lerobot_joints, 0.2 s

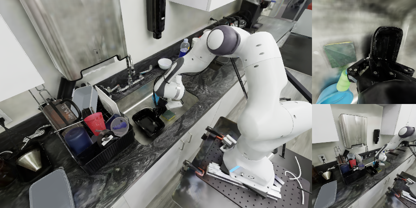R joints -40 54 25 -117 20 162 -30, 542 -66 -107, 10 42 -90, 23 87 43, 11. Camera 123 495 782, 41 -54 -73, -80 -60 0
{"j1.pos": -39.8, "j2.pos": 53.6, "j3.pos": 24.5, "j4.pos": -116.8, "j5.pos": 19.7, "j6.pos": 161.8, "j7.pos": -29.5, "grip.pos": 12}

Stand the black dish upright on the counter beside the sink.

{"j1.pos": -39.0, "j2.pos": 54.8, "j3.pos": 23.9, "j4.pos": -116.1, "j5.pos": 19.9, "j6.pos": 163.2, "j7.pos": -29.1, "grip.pos": 0}
